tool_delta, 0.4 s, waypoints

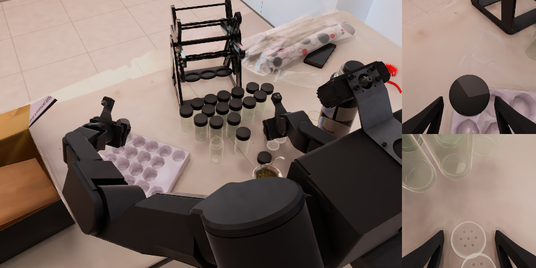R 241 883 778, -16 82 56, 96 -1 28, 59. L -255 801 717, 27 57 77, 95 0 -32, 57. Camera 897, 0 76 65, 100 0 0

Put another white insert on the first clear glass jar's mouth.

R498499502500500500501 L502501509500501499501
